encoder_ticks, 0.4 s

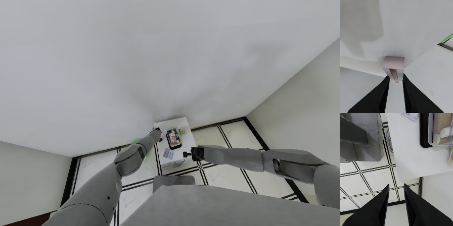R joints -37 -43 100 91 -6 -47 21, 327 -154 138, 8 0 -100, 100 5 8, 33. L joints 30 11 -68 -23 -80 1 22, 590 207 23, 47 15 -87, -52 84 -13, 29. Torso joints -65. Base. Camera 160 58 1074, 54 -1 -84, 0 -100 0
1625,1562,3183,3082,1976,1518,2286,33,2395,2174,1270,1783,1135,2064,2299,29,-65,0,0,2048

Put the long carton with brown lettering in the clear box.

1625,1562,3183,3082,1976,1518,2286,33,2391,2185,1270,1747,1135,2066,2325,24,-65,0,0,2048
